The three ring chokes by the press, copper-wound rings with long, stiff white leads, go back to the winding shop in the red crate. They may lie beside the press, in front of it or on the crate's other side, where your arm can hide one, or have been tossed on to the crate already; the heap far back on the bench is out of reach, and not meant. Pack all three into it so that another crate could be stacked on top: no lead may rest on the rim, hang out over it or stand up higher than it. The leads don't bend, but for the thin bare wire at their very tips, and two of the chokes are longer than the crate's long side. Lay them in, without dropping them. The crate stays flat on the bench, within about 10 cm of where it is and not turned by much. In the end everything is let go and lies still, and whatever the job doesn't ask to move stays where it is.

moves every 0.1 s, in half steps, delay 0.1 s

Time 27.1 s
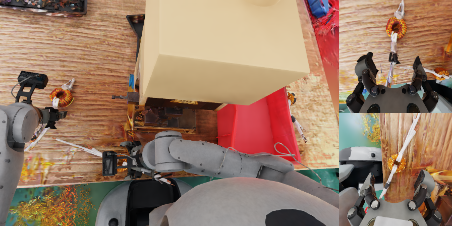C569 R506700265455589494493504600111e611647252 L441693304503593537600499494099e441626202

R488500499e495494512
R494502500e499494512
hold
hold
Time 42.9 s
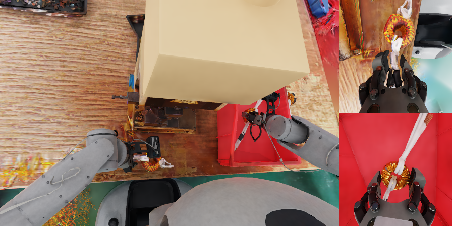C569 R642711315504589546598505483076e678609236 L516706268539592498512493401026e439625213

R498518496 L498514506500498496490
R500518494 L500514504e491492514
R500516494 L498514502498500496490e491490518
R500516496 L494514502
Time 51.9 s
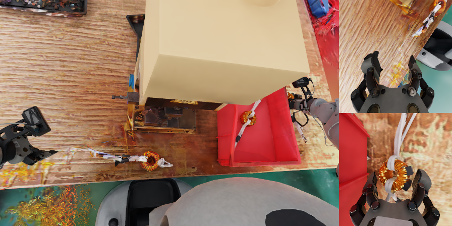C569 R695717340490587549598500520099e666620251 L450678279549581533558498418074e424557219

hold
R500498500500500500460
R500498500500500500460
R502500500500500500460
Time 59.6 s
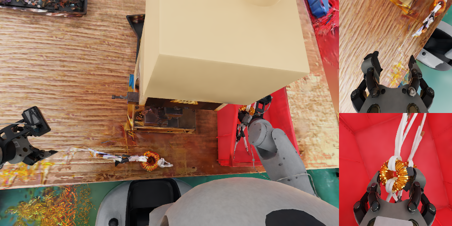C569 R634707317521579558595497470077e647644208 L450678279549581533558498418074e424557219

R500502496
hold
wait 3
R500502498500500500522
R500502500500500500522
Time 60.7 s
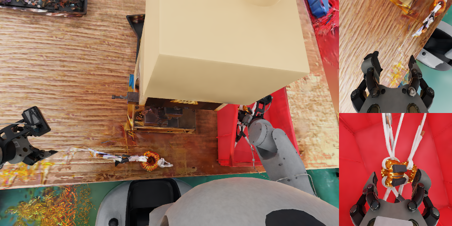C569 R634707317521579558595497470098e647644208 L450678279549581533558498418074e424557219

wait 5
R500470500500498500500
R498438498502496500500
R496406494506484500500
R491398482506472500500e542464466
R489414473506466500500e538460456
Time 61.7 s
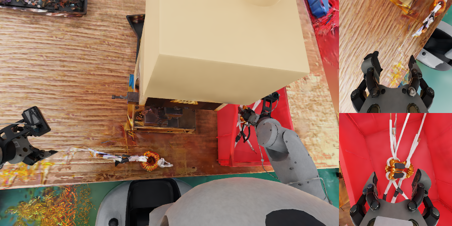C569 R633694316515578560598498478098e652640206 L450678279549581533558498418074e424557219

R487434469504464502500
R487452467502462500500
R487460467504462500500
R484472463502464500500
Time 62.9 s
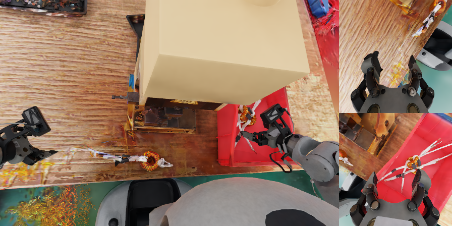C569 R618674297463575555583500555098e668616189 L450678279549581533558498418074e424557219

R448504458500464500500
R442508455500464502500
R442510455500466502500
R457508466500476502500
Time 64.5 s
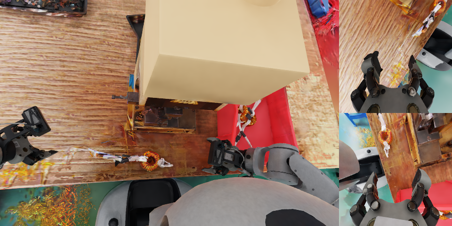C569 R573683270436575515525501597098e668626204 L450678279549581533558498418074e424557219

R436508489500490498500
R420506490500488498500
R444500494500490500500
R444498500500492502500
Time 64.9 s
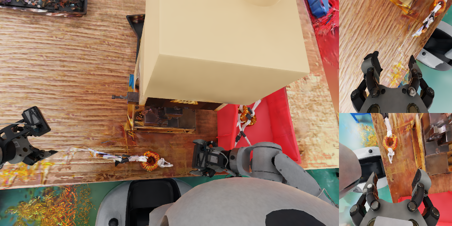C569 R561685268437577510517501599098e659636209 L450678279549581533558498418074e424557219

R436506499498492496500
R420502496498490498500
R442496499500494500500
R444500502500494500500
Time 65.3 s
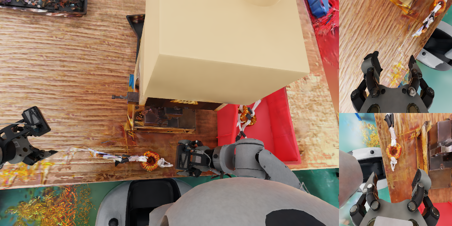C569 R549687268439579506511502599098e648645214 L450678279549581533558498418074e424557219

R434506501500492496500
R422504501500492496500
R444498502
R446500502500494500500
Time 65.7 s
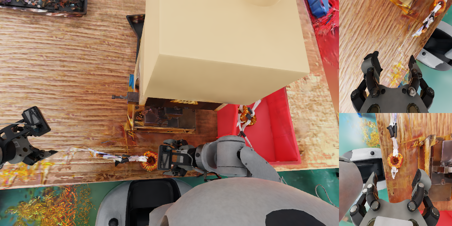C569 R538689268441581503507502600098e636650219 L450678279549581533558498418074e424557219

R436508503500492496500
R428506503502490496500
R444502504502492498500
R456502502500494500500e470502535
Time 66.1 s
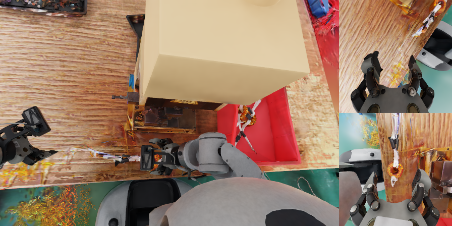C569 R527691268444583501503501600098e627653224 L450678279549581533558498418074e424557219

R462504502500494500500e478500535
R466502502502494498500
R470500501
R474500501500496500500
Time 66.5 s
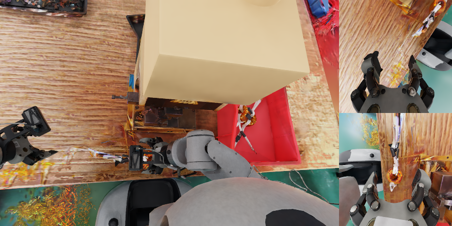C569 R519692269445584499498500600098e621653230 L450678279549581533558498418074e424557219

R480500501e491498522
R484500499e497496524
R486500499
R488502499500496500500
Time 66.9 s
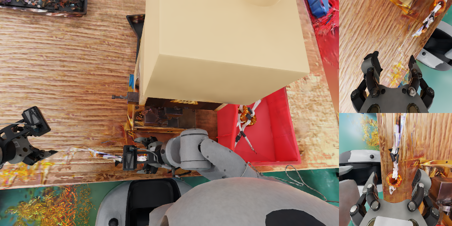C569 R516692269445584498497500600098e619653233 L450678279549581533558498418074e424557219

R486500499
R486498499
R490498500
R494498500e501498514
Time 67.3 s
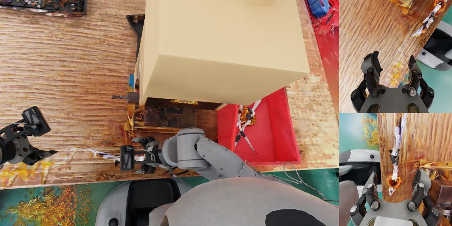C569 R514693269446584497496500600098e617652234 L450678279549581533558498418074e424557219

R496498500e503498512
hold
hold
hold
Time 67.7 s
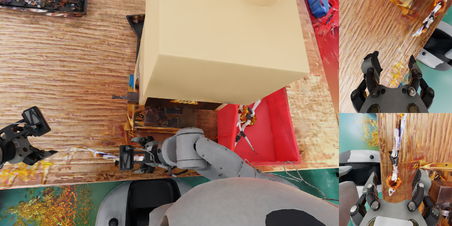C569 R514693269445584498495500600098e617652236 L450678279549581533558498418074e424557219

R490526492500494498467
R481548485500490498467
R484536489500494498478
R490530496500498500495
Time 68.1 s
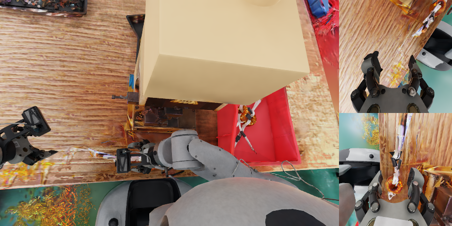C569 R512699267446584495492500600068e617652236 L450678279549581533558498418074e424557219

R492532498
R498536496
R498528496500498500500
R498516498
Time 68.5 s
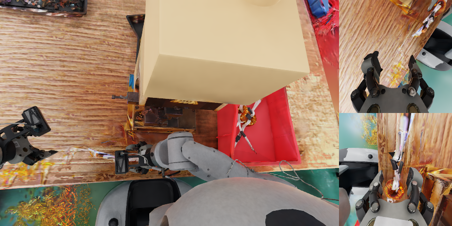C569 R510705267446584495491500600065e616652236 L450678279549581533558498418074e424557219

R498514500
R498514500
R498512500
R498510500
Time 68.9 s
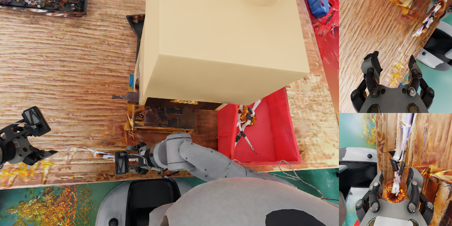C569 R511708267446584495491500600065e616652236 L450678279549581533558498418074e424557219

R498510500
R498510500
R498510500
R498506500
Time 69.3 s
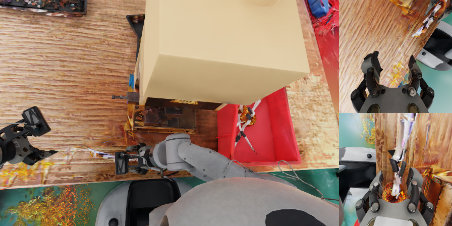C569 R511711267446584495491500600065e616652236 L450678279549581533558498418074e424557219

hold
R496498500
R496498500
R496496502
hold
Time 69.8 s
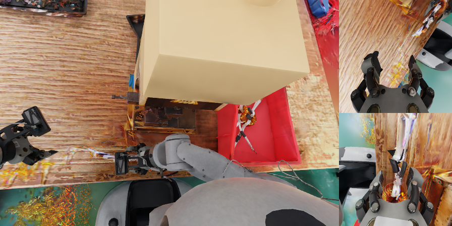C569 R510711267446584495490500600065e616652236 L450678279549581533558498418074e424557219

hold
hold
hold
R500500500500500498460
R500500500500500500460
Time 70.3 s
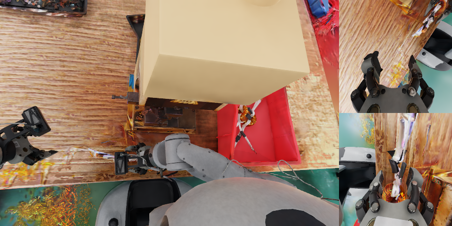C569 R510711267446584495490500600065e616652236 L450678279549581533558498418074e424557219

R498500500500500500460
R502502498500500500468
R502502498498500498479
R502502498498500500485
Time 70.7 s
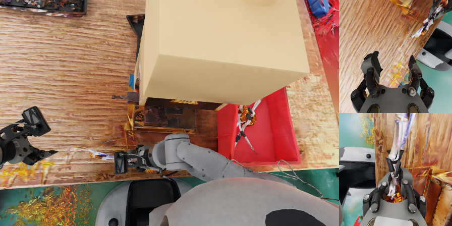C569 R510711267446584495490500600016e615652236 L450678279549581533558498418074e424557219

R500500498500500500485
R500500498500500500485
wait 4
R506470496
R512440497
R524410499498500508490
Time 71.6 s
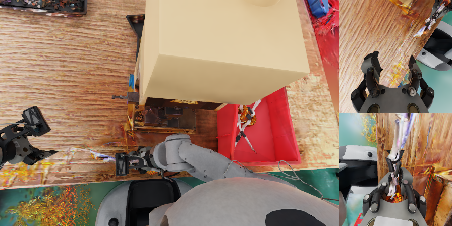C569 R512709265448585494490501599016e617652236 L450678279549581533558498418074e424557219

R540398498495500512490
R562406497496502510490
R570412495496502510490
R576416497496502510490
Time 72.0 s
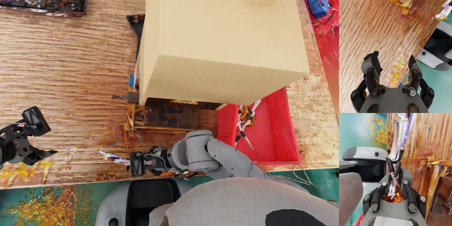C569 R522691263444582489490506599016e627651234 L450678279549581533558498418074e424557219

R580420500496502508490
R584422506496502508490e595460524
R584422512494502508490e602446537
R593428524498502502490
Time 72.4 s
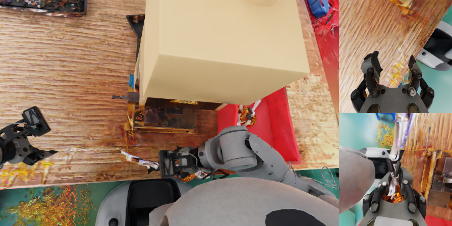C569 R538675260439577483489513599016e643646234 L450678279549581533558498418074e424557219

R595432528498502500490
R583448524496502498490e583428524
R573464523498502494490e577424525
R573472521500500494490
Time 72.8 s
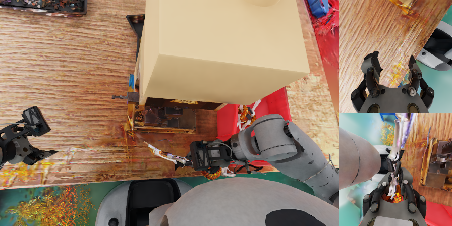C569 R556664263439577479490518598016e660634238 L450678279549581533558498418074e424557219

R543480516
R545488514500502494490
R558484507496500494490e550428502
R572486511498500492490e558412497
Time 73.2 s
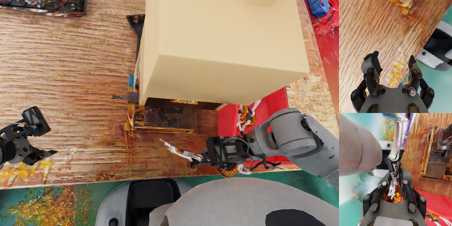C569 R566661264442578477490522597016e669623238 L450678279549581533558498418074e424557219

R550492510502500492490
R548496508502500494490
R558494503498498494490
R576500505499500488490
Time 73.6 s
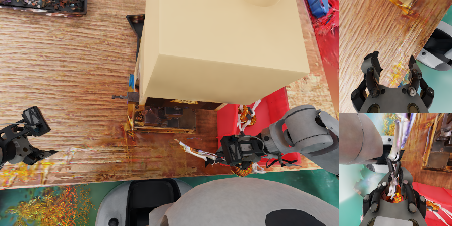C569 R578660264446580475490523597016e677611237 L450678279549581533558498418074e424557219

R548498506500502492490
R548500506500502494490
R558500503498502494490
R578506507499504488490
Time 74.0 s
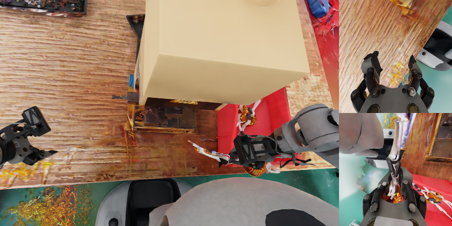C569 R587660264450582474490525596016e682601233 L450678279549581533558498418074e424557219

R548502506500502492490
R548504508500504492490
R560506509502504492490
R578510511503506488490
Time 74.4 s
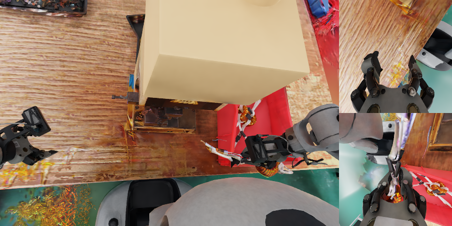C569 R600662265455585474494527596016e685588229 L450678279549581533558498418074e424557219

R550506506500504492490
R550506512502508494490
R559508519506514494490
R579512524506516490490
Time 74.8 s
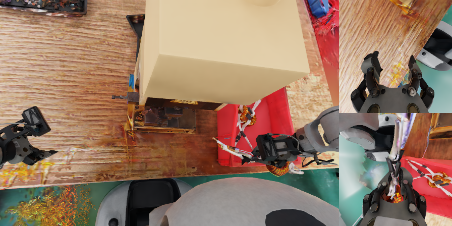C569 R612664266457587477500526597016e685576226 L450678279549581533558498418074e424557219

R547504516504510494490
R543502524506516494490
R550504536510524496490
R556506537510522494490
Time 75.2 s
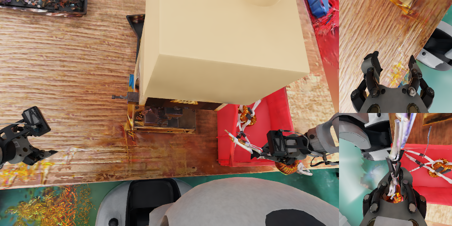C569 R622666270458590485512522597016e684566223 L450678279549581533558498418074e424557219

R548502540510526494490e490464492
R546500550512532497490e490468494
R548500554512534497490
R542498556512536497490
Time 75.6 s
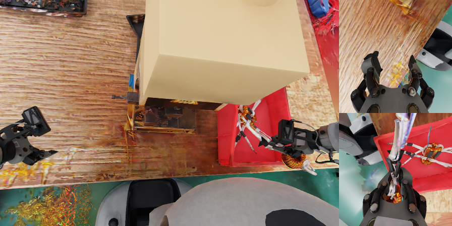C569 R632667279460591500533515593016e682560220 L450678279549581533558498418074e424557219

R533494558512536499490
R531492559510536498490
R527492561510536500490
R523492563512534501490
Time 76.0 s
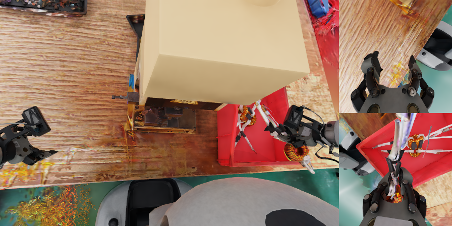C569 R640667289463592516558508581016e682560220 L450678279549581533558498418074e424557219

R519494561512534503490
R519498561510534502490
R519500563512536503490
R517500563514534503490
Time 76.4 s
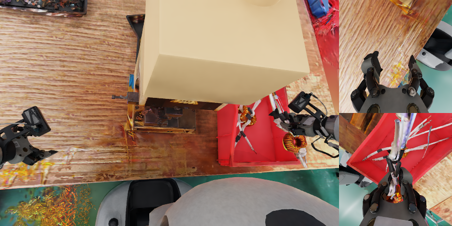C569 R645668300470590531577504564016e683562220 L450678279549581533558498418074e424557219

R506498540508518502490
R504500534508516502490
R508500542510522502490
R510502540510520502490
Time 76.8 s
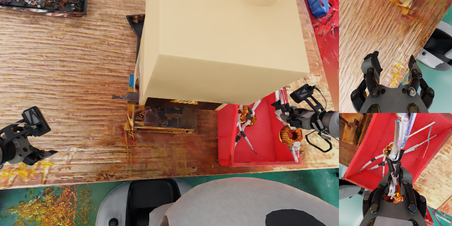C569 R648669307474588539586502551016e684566221 L450678279549581533558498418074e424557219

R503498528506512500490
R503498526506510500490
R501496528508510502490
R503496528508508502490
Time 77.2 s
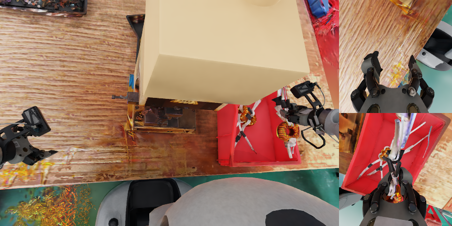C569 R650671311479587545591501541016e684569222 L450678279549581533558498418074e424557219

R503496522506506500490
R503496522506508500490
R501496522506508500490
R501496522506506500490
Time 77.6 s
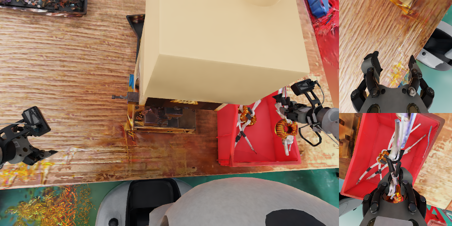C569 R651672314482586548594500535016e685572223 L450678279549581533558498418074e424557219

R501494520506506500490
R501492518506504500490
R499490514
R499490512
